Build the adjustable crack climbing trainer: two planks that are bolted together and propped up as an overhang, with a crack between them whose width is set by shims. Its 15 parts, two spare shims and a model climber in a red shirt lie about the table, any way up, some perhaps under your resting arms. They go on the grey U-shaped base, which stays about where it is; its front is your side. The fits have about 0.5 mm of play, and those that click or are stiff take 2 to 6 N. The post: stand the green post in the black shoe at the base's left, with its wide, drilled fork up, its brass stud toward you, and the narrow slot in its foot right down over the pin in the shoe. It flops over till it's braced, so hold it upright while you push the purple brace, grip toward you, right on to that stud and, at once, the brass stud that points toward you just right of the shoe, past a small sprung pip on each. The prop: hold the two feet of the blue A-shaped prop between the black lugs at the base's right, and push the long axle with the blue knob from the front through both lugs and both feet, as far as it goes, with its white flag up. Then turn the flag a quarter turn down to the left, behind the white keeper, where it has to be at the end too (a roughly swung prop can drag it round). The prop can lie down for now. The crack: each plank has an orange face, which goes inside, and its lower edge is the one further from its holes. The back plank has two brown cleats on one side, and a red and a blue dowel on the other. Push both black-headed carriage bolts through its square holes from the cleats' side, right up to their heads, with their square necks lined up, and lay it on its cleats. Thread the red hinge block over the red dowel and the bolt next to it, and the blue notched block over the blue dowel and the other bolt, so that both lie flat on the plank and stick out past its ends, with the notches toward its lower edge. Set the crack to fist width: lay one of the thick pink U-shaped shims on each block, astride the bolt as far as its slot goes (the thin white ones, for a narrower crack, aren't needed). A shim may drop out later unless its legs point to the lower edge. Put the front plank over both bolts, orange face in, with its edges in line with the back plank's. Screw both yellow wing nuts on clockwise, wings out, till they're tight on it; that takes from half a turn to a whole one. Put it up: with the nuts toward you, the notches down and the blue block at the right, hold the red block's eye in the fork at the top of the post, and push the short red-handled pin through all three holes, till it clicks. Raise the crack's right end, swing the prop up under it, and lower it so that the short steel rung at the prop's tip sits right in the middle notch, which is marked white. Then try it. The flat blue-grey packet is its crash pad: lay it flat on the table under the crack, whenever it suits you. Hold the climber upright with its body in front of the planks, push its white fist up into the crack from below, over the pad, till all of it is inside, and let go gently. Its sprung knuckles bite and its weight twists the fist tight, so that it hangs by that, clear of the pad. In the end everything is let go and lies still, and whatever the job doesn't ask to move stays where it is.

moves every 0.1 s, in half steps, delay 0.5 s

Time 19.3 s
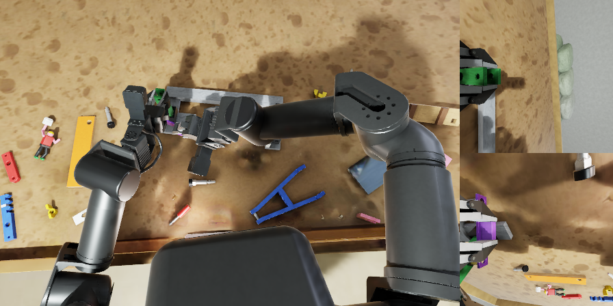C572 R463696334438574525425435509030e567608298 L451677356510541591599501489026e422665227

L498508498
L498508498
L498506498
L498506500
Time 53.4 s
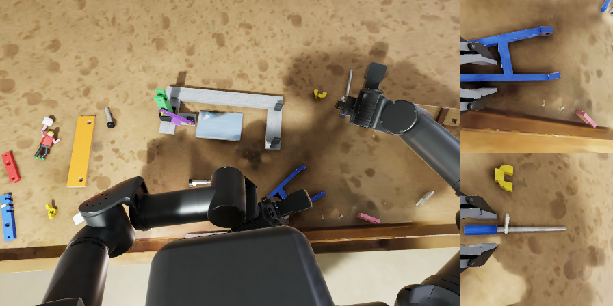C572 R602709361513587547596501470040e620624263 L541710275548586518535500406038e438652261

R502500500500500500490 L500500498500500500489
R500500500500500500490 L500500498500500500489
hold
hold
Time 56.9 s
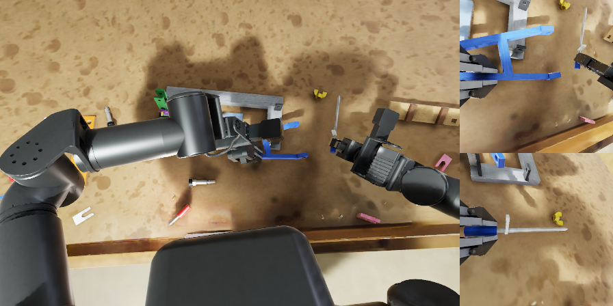C572 R582696323484582555592532478016e636599238 L521689314549587498497500400012e425615281

R478492454501498510490 L469504562500512500490
R478494454501496510490 L471506562500514500490
R476496454501496510490e502492480 L471514562500514500490
R476494456501498510490e502496480 L475520556500516500490
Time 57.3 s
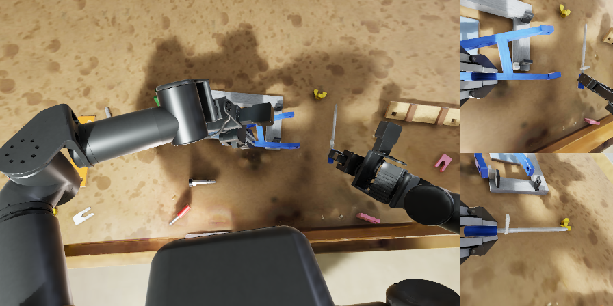C572 R578693314478580556590539480016e636594235 L516688324549587494489499401012e425613281

R471490461503498510490 L483524537500512500490e534530501
R467494459503498510490 L492524519500508498490e526530498
R456502450501498514490 L504512504
R447506443501496516490 L502504500
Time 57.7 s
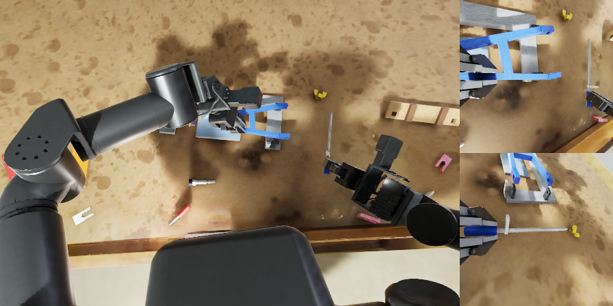C572 R574692305472578556588544483016e636590233 L510689334548587489479499402012e428613282

R448508453501496514490 L502498500
R455512462499498512490 L502496500
R450514470501496512490 L502496500
R442518469501496514490 L502496500
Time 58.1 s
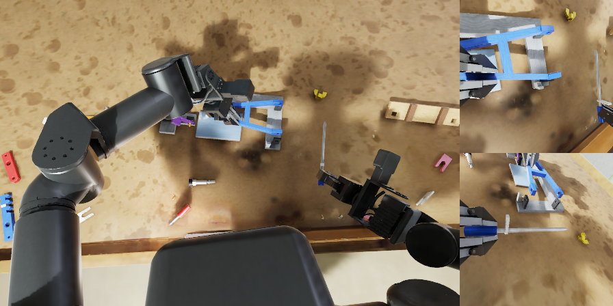C572 R567691297465574558585551485016e637591231 L507693341548587485471500404012e434617282

R436524472501496514490 L502498502
R430530474501496514490
R429534482499496514490
R431536486499496512490 L502496500
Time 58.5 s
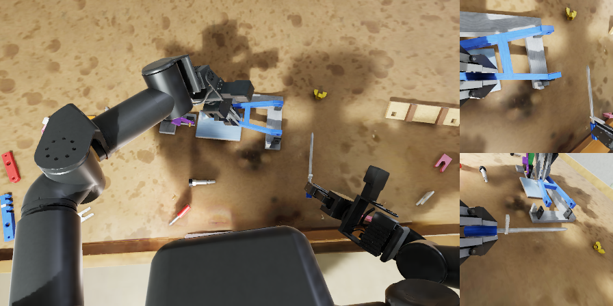C572 R558692289457570558580559488016e637596232 L507694341548586485471500404012e434617282

R448526493501498508490 L502496500
R464518495499500506490
R484508499e491518515
R494502499e495504512
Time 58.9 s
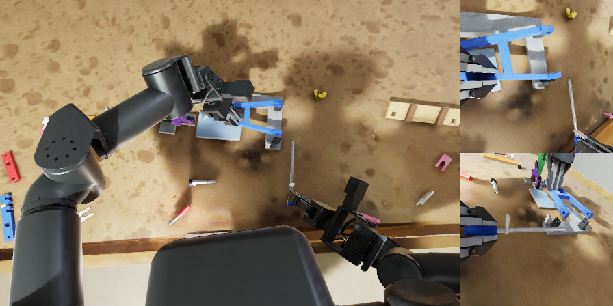C572 R545697284449564557574567491016e635609235 L507694341548587485471500404012e434617282

R498498504
R498498504
hold
hold
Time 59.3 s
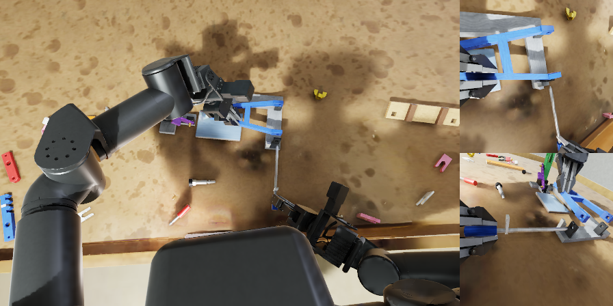C572 R535702282445562556570570491016e632620238 L507694341548586485471500404012e434617282

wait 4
L502508498
L502514498502500502490
L500512498
L500506498
L500504500
L498504500
L498504500
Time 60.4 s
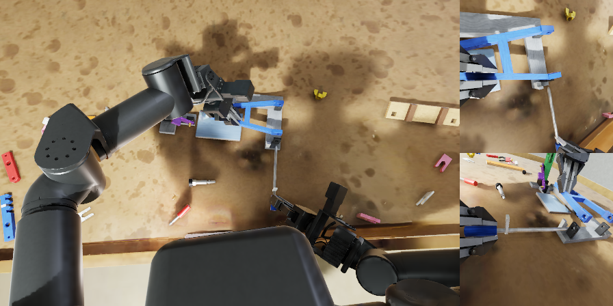C572 R535702283445562556570571492016e631620239 L507694341548587486471500404012e434618282

L498504500
L498504500
L498504500
L498506500
L498504500
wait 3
L500504500
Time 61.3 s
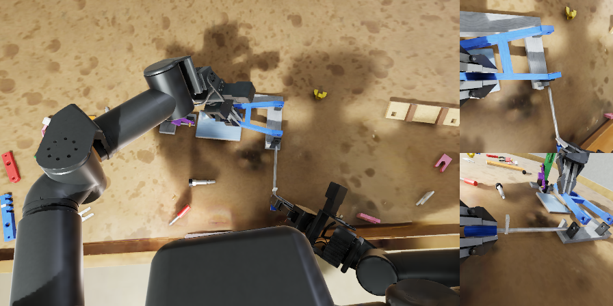C572 R535702283445562556570571492016e631620239 L508695341548587486471500404012e435618282

L500506500
L500510500
L500510500
L502510498
L502510498
L502510500
L500512500
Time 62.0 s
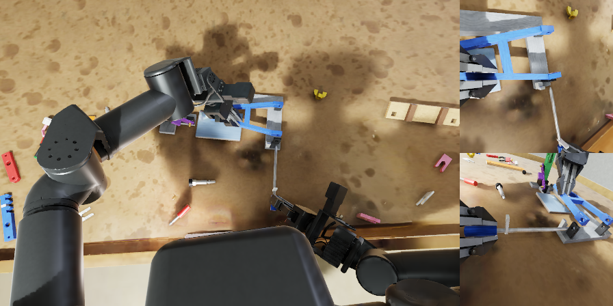C572 R535702283445562556570571492016e631620239 L507696341547587486471500404012e435618282

L498510500
L500510500
L500510500
L500510500
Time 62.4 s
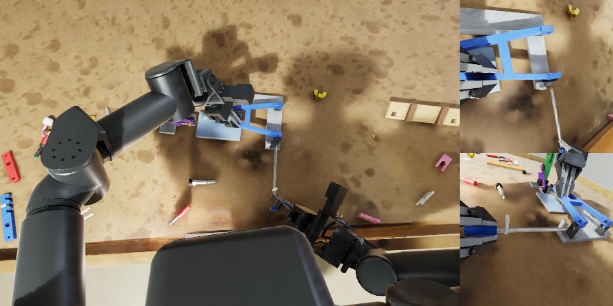C572 R535702283445562556570571492016e631620239 L508698341547587486471500404012e436619282

L500510500
L502510500e508516495
L502510500e508516495
L504508498
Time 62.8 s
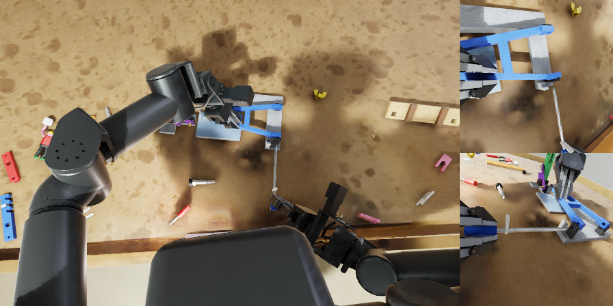C572 R535702283445562556570571492016e631620239 L507700341547587486471500404012e436621282

L502504500
hold
hold
hold
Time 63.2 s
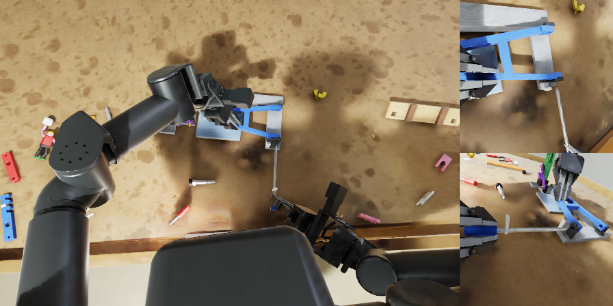C572 R535702283445562556570571492016e631620239 L507702341547587486471500404012e437622281

L502496500
L504494500498502500490
L502496500
L502498500
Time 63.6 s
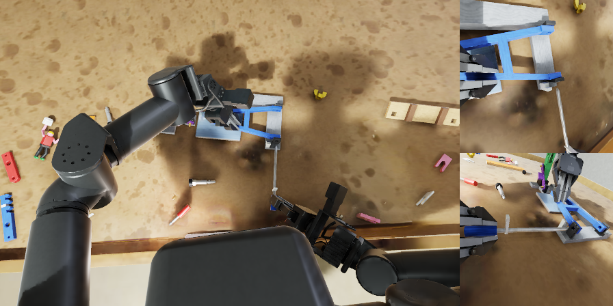C572 R535702283445562556570571492016e631620239 L507703341547587486471500404012e438623281

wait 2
R501500506
R501500510502500500490
R501500512
R499498510504500502490
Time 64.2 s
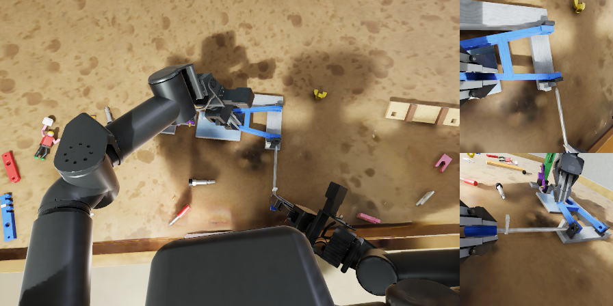C572 R535702283445562556570571492016e631620239 L507702341547587485471499404012e439623281

R499498510
R499500512
R499498510
R499496508
R499498508
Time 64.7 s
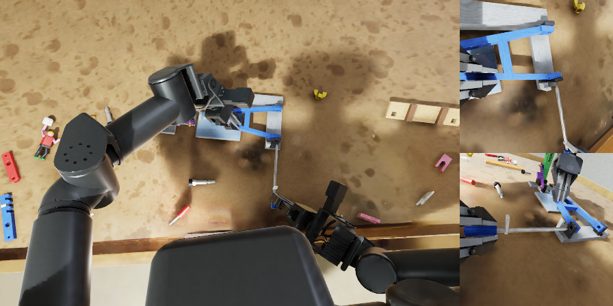C572 R536702284445561557570571492016e631620239 L507702341547587485470499404012e439623281

R501500512
R501500512
R501498512
R501498510
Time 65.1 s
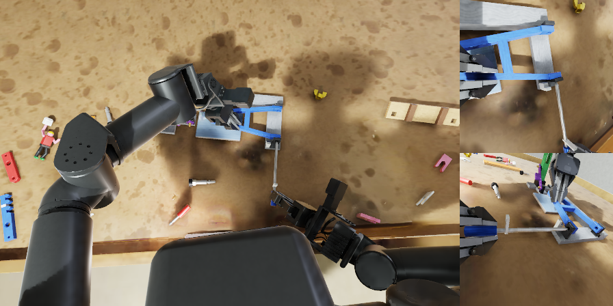C572 R535702286445560558570571493016e631621240 L507702341547587485470499404012e439623281

R501498512
R503498512
R503498512
R503500512
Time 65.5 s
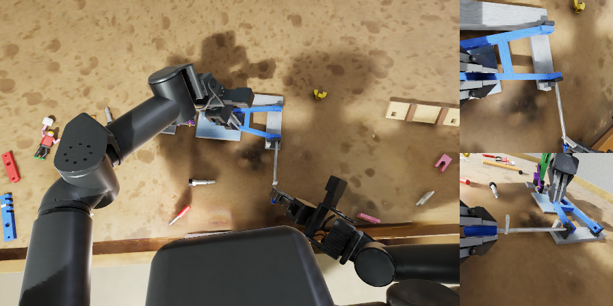C572 R536702288445560558570571492016e631621240 L507702341547587485470499404012e439623281

R503500512
R501498512
R501498510
R503498512
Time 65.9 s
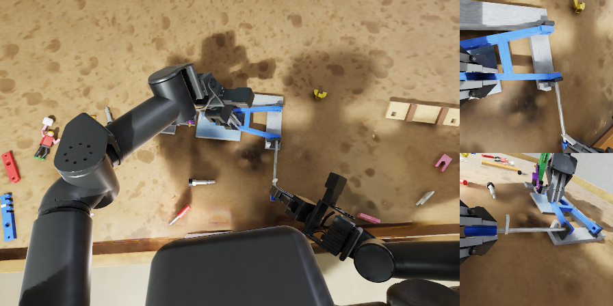C572 R536702290445560558570571493016e631620241 L507702341547587485470499404012e439623281

R501498508
R502498504
hold
hold
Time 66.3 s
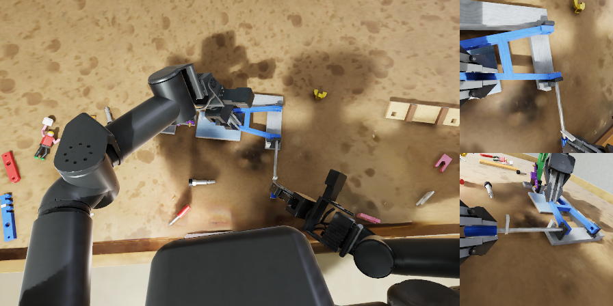C572 R536702292445560558570571493016e631620241 L507702341547587485470499404012e439623281

R503500514
R504500526
R505498537
R505498541
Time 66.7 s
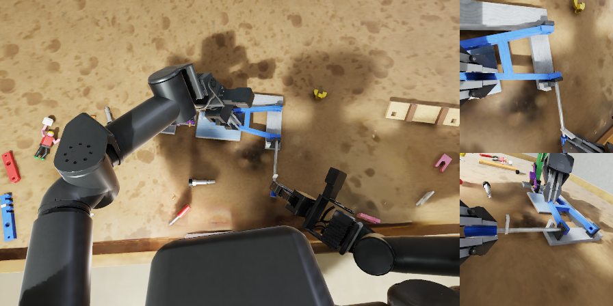C572 R536702293445560558570571493016e631620242 L507702341547587485470499404012e439623281

R504498545
R504498545
R504498545
R504498545
R503498538
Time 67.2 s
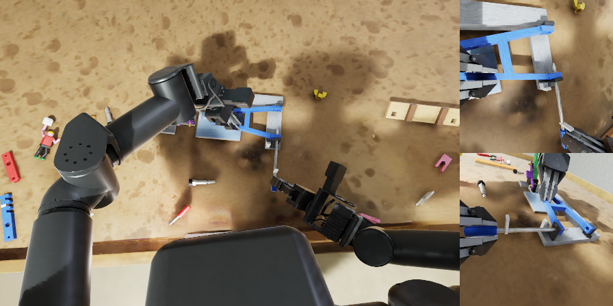C572 R537702298445560557570571493016e631619243 L507702341547587485470499404012e439623281

R503498532500498500490
R500498518
R499498508
hold
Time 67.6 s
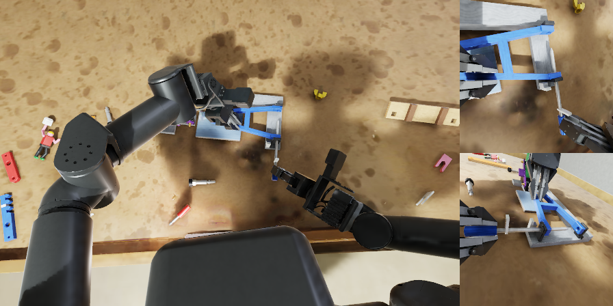C572 R538702306445560557570571493016e630619245 L507702341547587485470499404012e439623281

hold
R499498506
R499498510498502500490
R499498510
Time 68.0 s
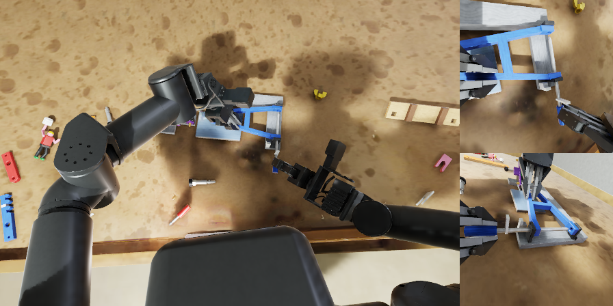C572 R538702311444560557570571493016e630619247 L507702341547587485470499404012e439623281

R499498510
R501500510
R501500510
R501500510
R501498510
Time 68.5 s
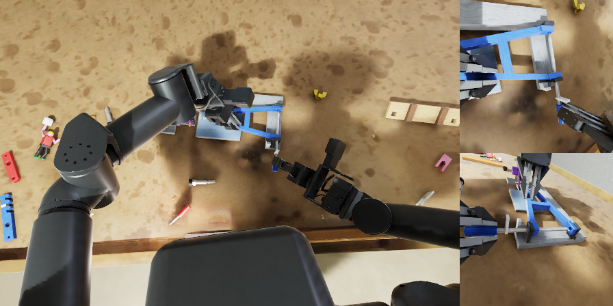C572 R538702312445561557570571492016e630619247 L507702341547587485470499404012e439623281

R501498510
R501500510
R501500510
R499498510
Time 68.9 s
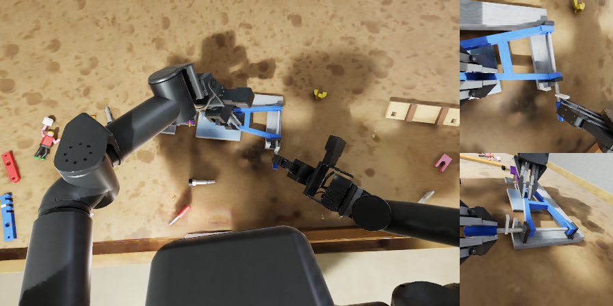C572 R539702314445561557570571492016e629619248 L507702341547587485470499404012e439623281

R501498510
R501500512
R501500512
R501498510
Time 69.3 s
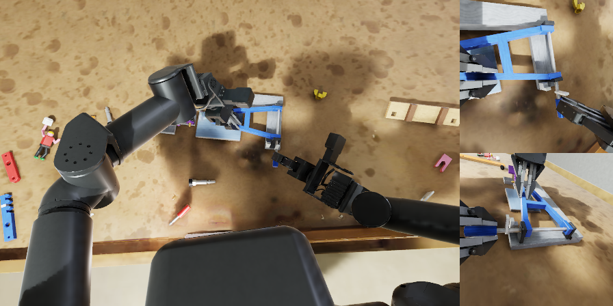C572 R539702316445561557570571492016e629619248 L507702341547587485470499404012e439623281

R501498510
R501500512
R501500512
R500500500
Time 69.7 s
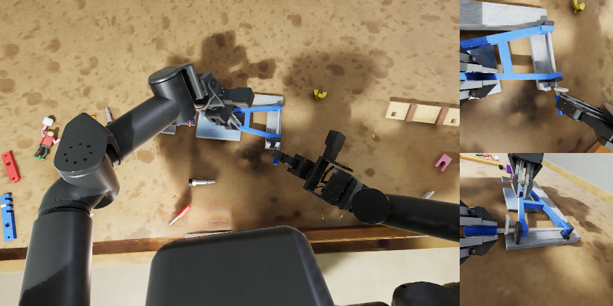C572 R539702318445561557570571492016e629619249 L507702341547587485470499404012e439623281

R500500500
hold
hold
hold
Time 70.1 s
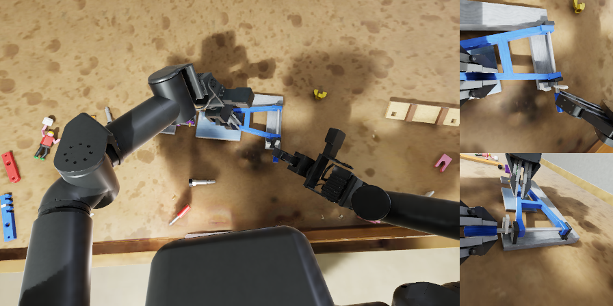C572 R539702319445561556570571492016e629619249 L507702341547587485470499404012e439623281

R500500502
R501500506
R501500508
R501500508
R501500508
R501500508
R501500508
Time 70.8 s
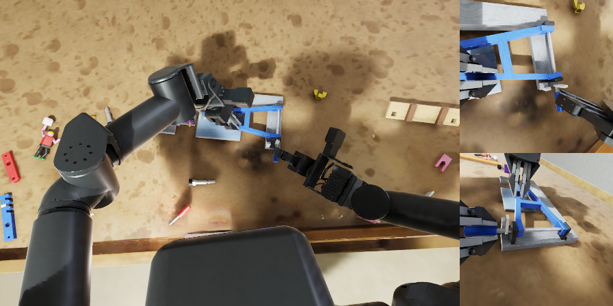C572 R539702320445561557570571492016e628619249 L507702341547587485470499404012e439623281

R501500508
R500500500
hold
hold
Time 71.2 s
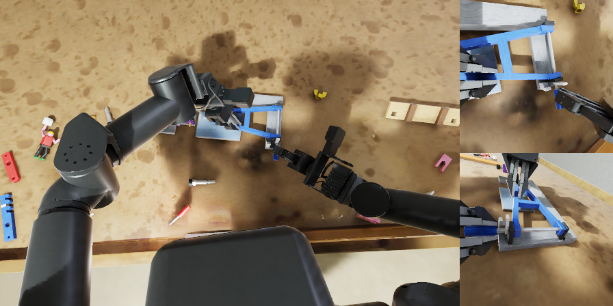C572 R539702321445561557570571492016e628620250 L507702341547587485470499404012e439623281

hold
hold
L502506500501500494490
L502512500499500490490
